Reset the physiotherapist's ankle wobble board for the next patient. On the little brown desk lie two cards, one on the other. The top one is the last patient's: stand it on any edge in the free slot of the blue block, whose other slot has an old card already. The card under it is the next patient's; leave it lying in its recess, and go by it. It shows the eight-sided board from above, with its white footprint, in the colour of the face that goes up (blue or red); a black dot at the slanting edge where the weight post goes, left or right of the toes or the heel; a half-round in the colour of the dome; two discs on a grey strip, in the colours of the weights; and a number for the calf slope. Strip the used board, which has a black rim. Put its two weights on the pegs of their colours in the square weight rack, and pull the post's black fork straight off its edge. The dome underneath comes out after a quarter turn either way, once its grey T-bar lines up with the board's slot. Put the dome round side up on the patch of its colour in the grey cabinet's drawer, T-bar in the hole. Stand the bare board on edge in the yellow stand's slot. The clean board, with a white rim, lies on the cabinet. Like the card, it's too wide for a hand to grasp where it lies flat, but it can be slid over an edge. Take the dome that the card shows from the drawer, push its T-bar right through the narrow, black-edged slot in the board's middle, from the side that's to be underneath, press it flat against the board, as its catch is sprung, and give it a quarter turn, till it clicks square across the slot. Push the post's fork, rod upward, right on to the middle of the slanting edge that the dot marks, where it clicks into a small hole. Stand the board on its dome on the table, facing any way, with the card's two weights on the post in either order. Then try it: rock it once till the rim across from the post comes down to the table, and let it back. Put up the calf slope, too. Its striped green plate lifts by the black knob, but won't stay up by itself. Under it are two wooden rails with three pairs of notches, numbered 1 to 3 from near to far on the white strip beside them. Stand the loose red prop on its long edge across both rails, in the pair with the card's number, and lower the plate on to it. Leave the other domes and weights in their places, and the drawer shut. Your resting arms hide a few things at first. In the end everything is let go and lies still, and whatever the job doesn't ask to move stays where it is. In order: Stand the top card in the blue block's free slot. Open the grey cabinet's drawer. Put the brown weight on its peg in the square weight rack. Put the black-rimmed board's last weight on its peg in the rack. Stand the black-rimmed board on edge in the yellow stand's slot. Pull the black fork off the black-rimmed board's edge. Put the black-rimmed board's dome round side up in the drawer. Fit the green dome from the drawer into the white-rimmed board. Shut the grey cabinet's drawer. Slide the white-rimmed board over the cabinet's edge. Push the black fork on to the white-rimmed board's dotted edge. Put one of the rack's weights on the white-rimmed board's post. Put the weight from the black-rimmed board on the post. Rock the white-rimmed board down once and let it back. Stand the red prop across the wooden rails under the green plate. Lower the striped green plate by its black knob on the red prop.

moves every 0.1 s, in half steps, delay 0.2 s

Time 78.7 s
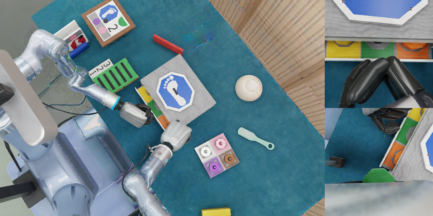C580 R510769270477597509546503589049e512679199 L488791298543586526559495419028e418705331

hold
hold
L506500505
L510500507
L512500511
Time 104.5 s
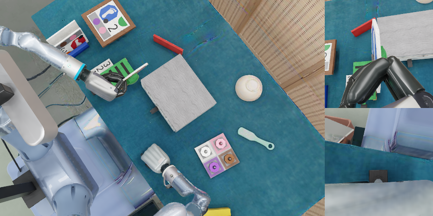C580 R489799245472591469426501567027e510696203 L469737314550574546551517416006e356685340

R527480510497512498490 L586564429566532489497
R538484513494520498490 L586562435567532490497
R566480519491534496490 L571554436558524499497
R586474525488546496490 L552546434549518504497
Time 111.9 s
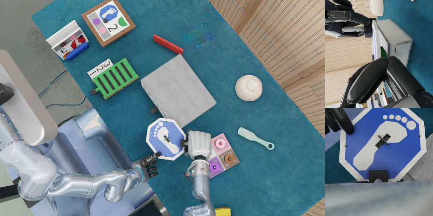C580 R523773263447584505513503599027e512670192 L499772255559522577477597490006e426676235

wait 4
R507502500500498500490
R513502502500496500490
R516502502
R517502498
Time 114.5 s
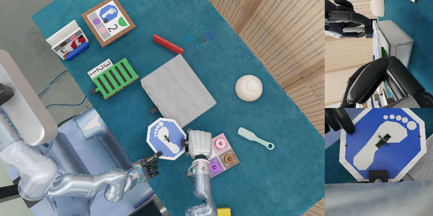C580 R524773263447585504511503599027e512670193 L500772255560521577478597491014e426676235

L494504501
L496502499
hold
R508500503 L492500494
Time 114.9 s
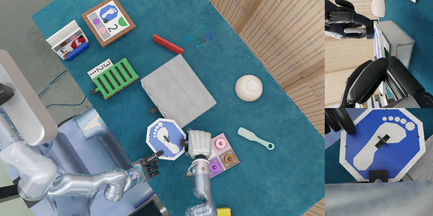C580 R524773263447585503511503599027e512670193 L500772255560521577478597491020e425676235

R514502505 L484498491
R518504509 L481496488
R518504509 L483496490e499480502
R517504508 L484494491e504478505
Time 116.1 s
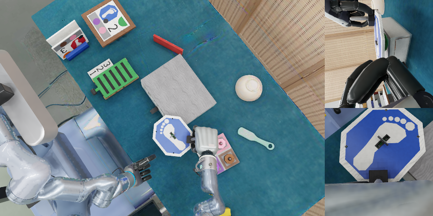C580 R530775267447585504511503599027e512674198 L493770251560521577478597490020e424667236

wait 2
L485490536493502500500
L473478572486506499500
R504514468501508506490 L458468609480504497500
R506526435502514511490 L458462619475506494500
R510544400501524516490 L453466630478504496500
R508552389502530517490 L457470630482504497500
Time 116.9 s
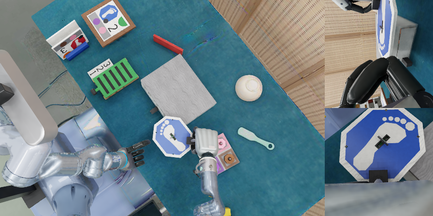C580 R530776263445583506514502599027e512676196 L486766267566528570478596483020e429652251

R503554402502530514490 L456480632494504501500
R498552423503528510490 L454490635503502502500
R496546455505520506490 L452498637512500507500
R494546471504514505490 L452504637518500509500e485498556
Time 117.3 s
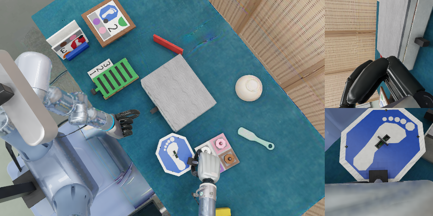C580 R531786244440578517531503595027e512683184 L477761293570533564477595477020e434641286

R498544489502508501490 L461504606516500509500
R500546497 L468504579511500508500
R500528500 L484502541505500504500
R501510498 L494502518
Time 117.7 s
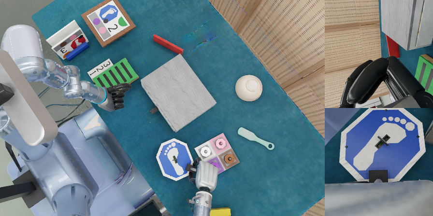C580 R531795239439576523539503592027e510691179 L469761316569530566471595487020e431640299

L499500504
hold
hold
hold
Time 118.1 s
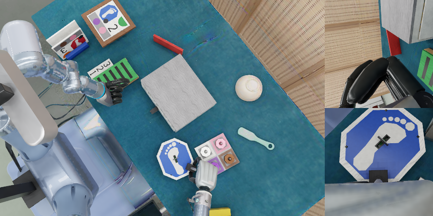C580 R531797239440576524539503592027e510695180 L468761320569529566471595488020e431640301

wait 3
R498506499
R500512497502500501490
R500510497
R502510497
R503512500
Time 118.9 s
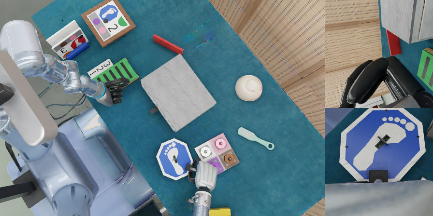C580 R531799239439575524540502592027e509696180 L468761320569529567471595488021e431640301

R500512500
R500512500
R501512498
R500500500
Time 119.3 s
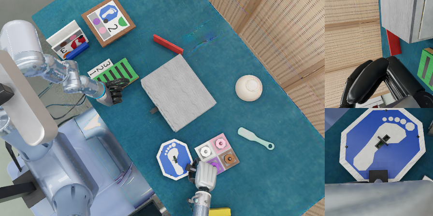C580 R531801239439575525540502592027e509699180 L468761320569529567471595488021e431640301

R500500500500500500490
hold
hold
hold
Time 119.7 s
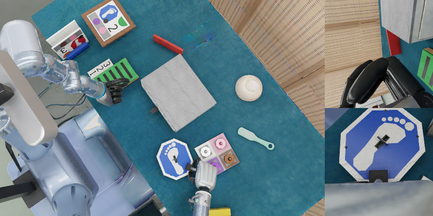C580 R531801239439575525540501592027e508699180 L468761320569529567471595488021e431640301

hold
R501500498500500500525
R500500500500500500525
R500502500500500500516
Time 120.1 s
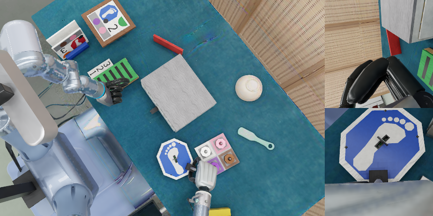C580 R531801239439575526540501592028e508700180 L468761320569529567471595488021e431640301

R500502500500500500505
hold
hold
hold
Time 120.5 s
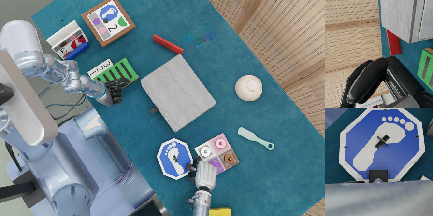C580 R531801239439575526540501592042e508699180 L468761320569529567471595488021e431640301

R511472496
R522444491
R532428491
R529428492
R522444494
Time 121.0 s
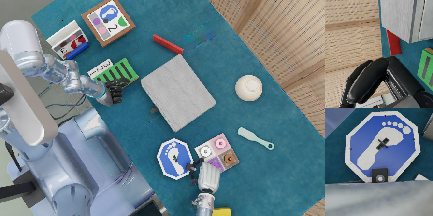C580 R534794238439575526540501592042e510694179 L468761320569529567471595488021e431640301

R517460498
R513480500498496493513
R518490503497496490513
R526504509496494482508
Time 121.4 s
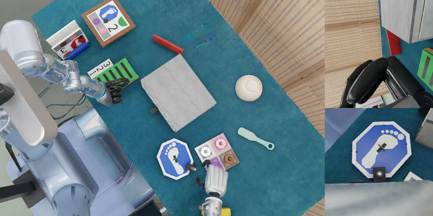C580 R538785236440576525540501592045e511686179 L468761320569529567471595488021e431640301

R538514513495490474500
R553526520491486466500
R566534522486482455500
R555528524488486463500
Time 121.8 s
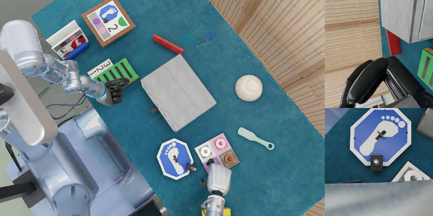C580 R544787236451585518534500594052e511686180 L468761320569529567471595488021e431640301

R538522519491490476500
R523510512495494486500
R508500509
R502496507
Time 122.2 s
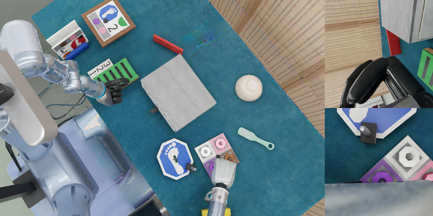C580 R554793239470595507525501597052e511691183 L468761320569529567471595488021e431640301

R501496506
R501498506
R501498506
R502498504
hold
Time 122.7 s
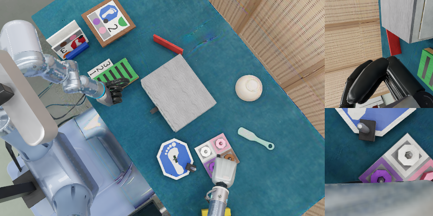C580 R554793239471596506524501597052e511692184 L468761320569529567471595488021e431640301

hold
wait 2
R499520502
R498542503
R494552498
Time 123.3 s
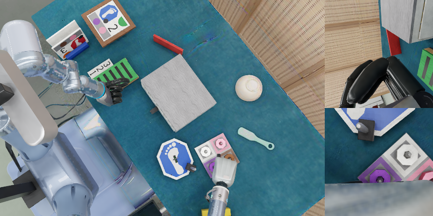C580 R555793240472596506524501597052e511693184 L468761320569529567471595488021e431640301

R498548493
R499528494500500500465
R499512494498500499465
R501502496500500500486
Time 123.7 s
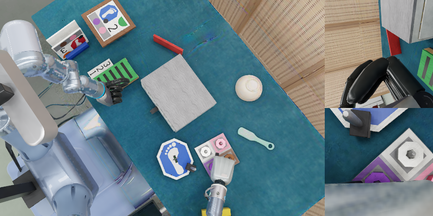C580 R554801241472596507524500597045e509701186 L468761320569529567471595488021e431640301

R498502496500502500485
R498502496500500500485
R498502496
R501502496
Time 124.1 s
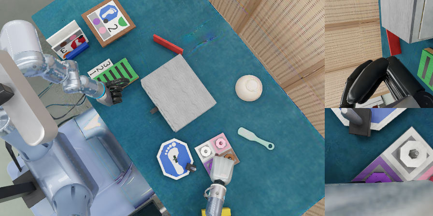C580 R554802241472596507524500597039e508702186 L468761320569529567471595488021e431640301

hold
hold
R500478497
R500454497
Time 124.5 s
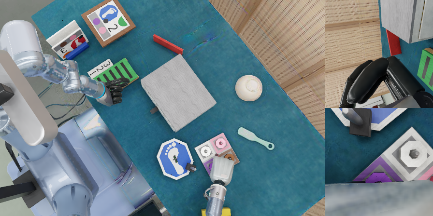C580 R554802240472596507524500597039e509701186 L468761320569529567471595488021e431640301

R503438502
R504436505
R502440507
R503444510
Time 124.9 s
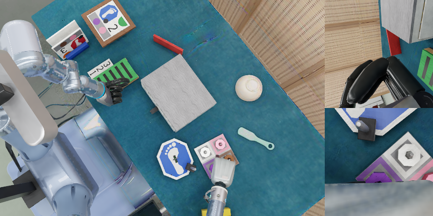C580 R554794239472596506524501597039e511693184 L468761320569529567471595488021e431640301

R497456508503500502490
R491466506
R472474501507498508490
R457474500509498514490
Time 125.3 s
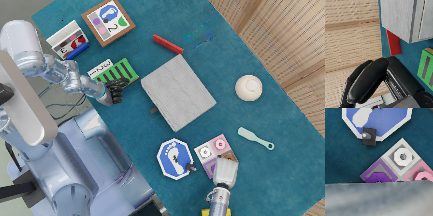C580 R553785239471595507524501597039e511684181 L468761320569529567471595488021e431640301

R440472493510496520490
R431468488510496523490
R447474490510496517490
R465484494506496512490
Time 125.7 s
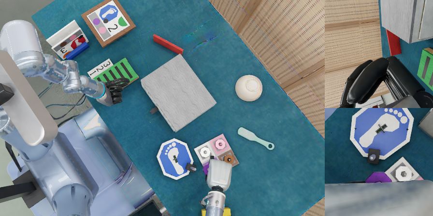C580 R543780239460591512523498597039e511679179 L468761320569529567471595488021e431640301

R477496498504498508490
R480504500
R484518501
R488528506
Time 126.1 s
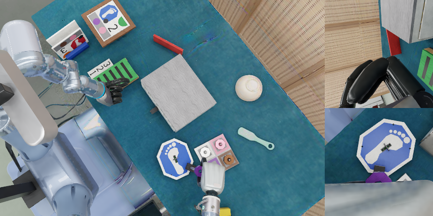C580 R537777237453587514521496598039e510677177 L468761320569529567471595488021e431640301

R495518506
R501504506
R505498504
R503498502
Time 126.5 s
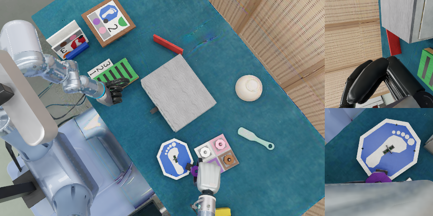C580 R534782237452587514521496598039e510680176 L468761320569529567471595488021e431640301

R502496504
R502496504
R502496504
R502498504
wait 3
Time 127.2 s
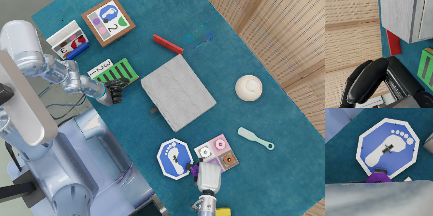C580 R534781237452587514521495598039e510681176 L468761320569529567471595488021e431640301

hold
R500506503
R502512504500500503490
R500510503
R498512499
R496516499
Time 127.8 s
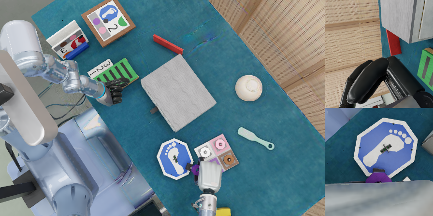C580 R535782238451586515522495597039e510682177 L468761320569529567471595488021e431640301

R494516498
R495516496
R498516496
R498514496
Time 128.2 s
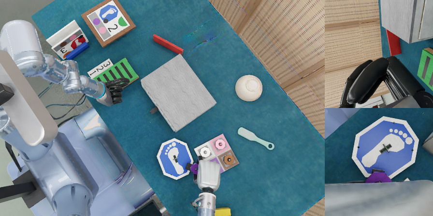C580 R534785239451586515521495598039e511684178 L468761320569529567471595488021e431640301

R498514496
R498516496
R498514496
R498514496
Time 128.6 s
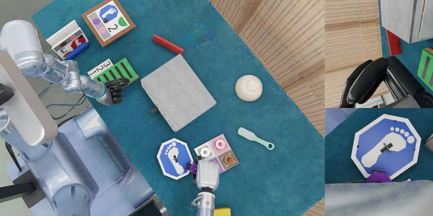C580 R533787239451586515521495598039e510686178 L468761320569529567471595488021e431640301

R497516498
R497514498
R497514498
R500516497
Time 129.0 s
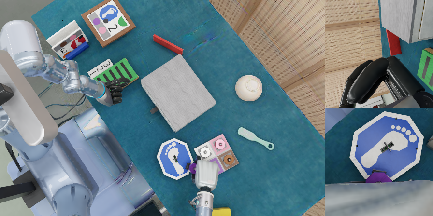C580 R533789239451586515521495598039e510689178 L468761320569529567471595488021e431640301

R498514496
R497514498
R497516498
R497514498
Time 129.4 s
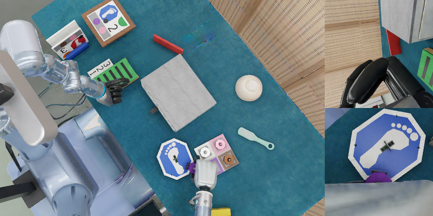C580 R532792240451586515521495598039e510691178 L468761320569529567471595488021e431640301

R498514496
R497516498
R497514498
R500508497
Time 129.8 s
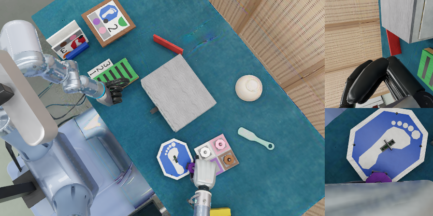C580 R532794240451586515521495598039e510693179 L468761320569529567471595488021e431640301

R501502496
R498502496
R498502496
R501502496
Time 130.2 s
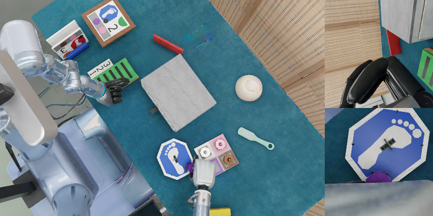C580 R531795240451586515521495598039e509694179 L468761320569529567471595488021e431640301

hold
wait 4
R500500500500500500521
R500500500500500500521
R500500500500500500513
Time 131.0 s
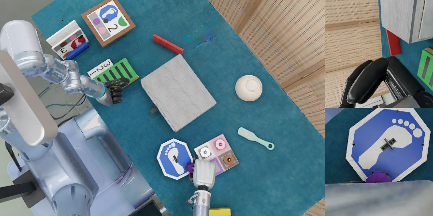C580 R532796240451586515521495598039e509694179 L468761320569529567471595488021e431640301

R500500500500500500505
hold
hold
hold
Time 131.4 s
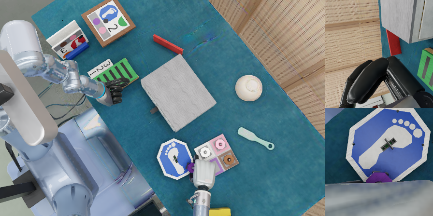C580 R532796240451586515521495598050e509693179 L468761320569529567471595488021e431640301

R505474496
R511446496
R517434498
R516436499
R513454500498500499505
R510468503498500499505
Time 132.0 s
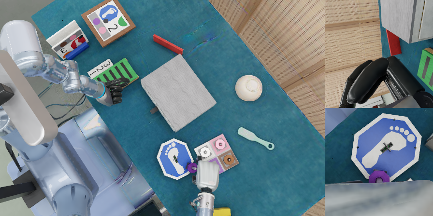C580 R533787239451586515522495597051e510687177 L468761320569529567471595488021e431640301

R512484511497504500500
R518492519497506500500
R533500540496514499500
R548502556492520497500
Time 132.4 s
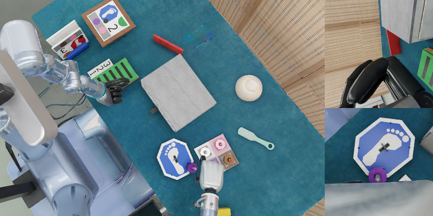C580 R536781239451586515524497597053e511680178 L468761320569529567471595488021e431640301

R561516576493532500500
R574528585493542500500
R568542579497546500500
R560548570503548502500
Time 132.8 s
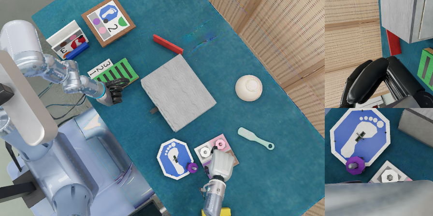C580 R548783250456588519542501591053e512682184 L468761320569529567471595488021e431640301

R540542550507540508500
R525532536507530508500
R516514522503514502500
R502504511
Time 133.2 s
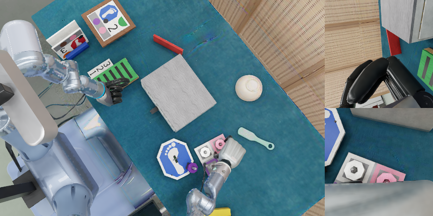C580 R560792261463587532567501575053e511693191 L468761320569529567471595488021e431640301

hold
R499498504
R499498504
R499498504
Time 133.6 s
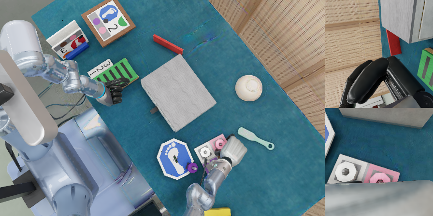C580 R561793263463587534570501572053e511695194 L468761320569529567471595488021e431640301

R499498504
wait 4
R498520499
R498542499
R498552493
R500548493
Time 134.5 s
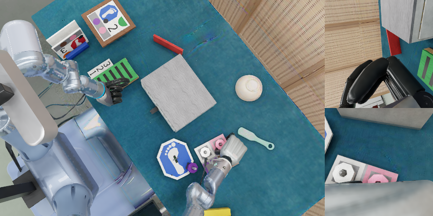C580 R561795264463586535569501572053e510698194 L468761320569529567471595488022e431640301

R502528494500500497465
R502512494498500496465
R501502496500502500485
R501502496499502502485
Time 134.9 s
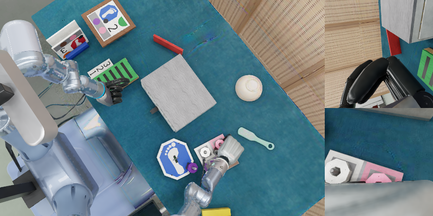C580 R561802264464587534569500572039e508705196 L468761320569529567471595488022e431640301

R501502496500500500485
R501502496
R501502496
hold
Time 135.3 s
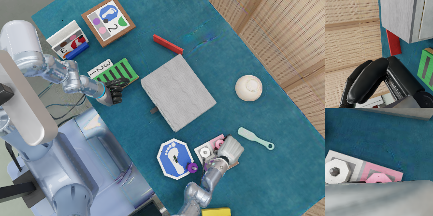C580 R561802264464587534570500572039e508705196 L468761320569529567471595488022e431640301

hold
hold
hold
hold
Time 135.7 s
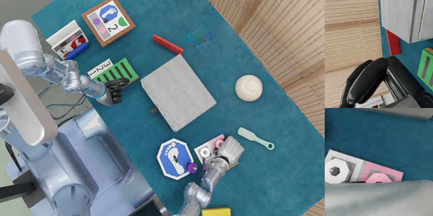C580 R561802263464587534569500572039e508705196 L468761320569529567471595488022e431640301

hold
R500478497
R500452497
R502434504
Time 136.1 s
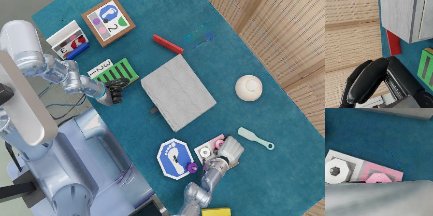C580 R561802263464587534569500572039e508704195 L468761320569529567471595488022e431640301

R501432508
R499438512
R497446510
R494460505
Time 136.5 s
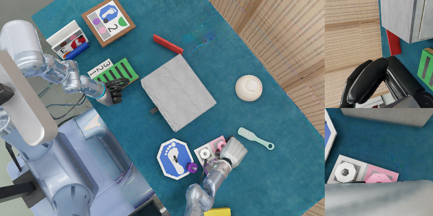C580 R561791262464587534570501571039e511694192 L468761320569529567471595488022e431640301

R488470499503498502490
R474478485505496506490
R463480470506496509490
R439476444509494514490
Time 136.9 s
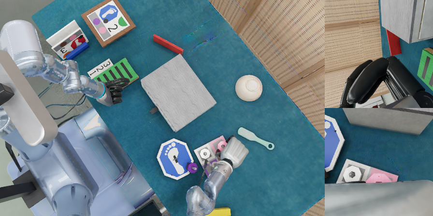C580 R559784261463586534569501572039e512686189 L468761320569529567471595488022e431640301

R424470428513492520490
R424472421510492520490
R434472425509492514490
R452476451507492508490
